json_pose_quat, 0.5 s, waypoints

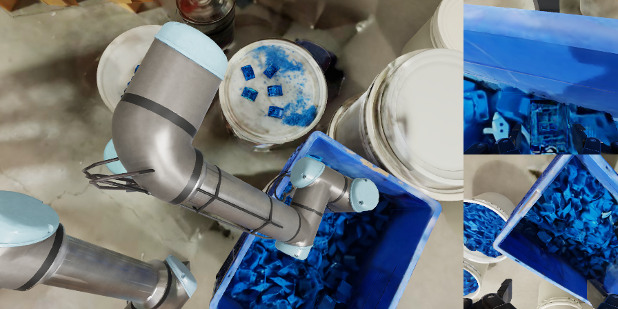R 374 -277 930, 49 1 -87, -3 100 0, 87. L 476 65 543, -35 -2 -93, 37 92 -16, 64. Camera 283 71 1434, 2 19 -98, 100 -8 0
{"right": {"position": [0.374, -0.277, 0.930], "rotation": [0.253, -0.016, 0.967, 0.003], "gripper": 0.087}, "left": {"position": [0.476, 0.065, 0.543], "rotation": [0.174, -0.200, -0.963, 0.048], "gripper": 0.064}}

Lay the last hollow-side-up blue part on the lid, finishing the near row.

{"left": {"position": [0.472, 0.064, 0.533], "rotation": [0.176, -0.199, -0.963, 0.047], "gripper": 0.063}}
